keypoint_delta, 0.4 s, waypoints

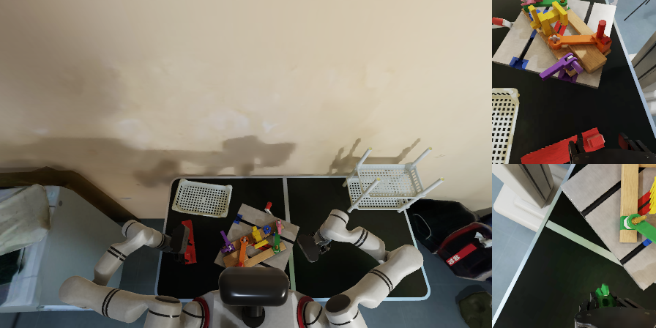R 284 1165 276, 0 100 0, -48 0 87, 24. L -245 1177 255, 33 94 1, -13 5 -99, 59. Camera 1329, 0 87 50, 100 0 0

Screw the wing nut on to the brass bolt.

R364470504493500525505500474 L500500500500500504499500496
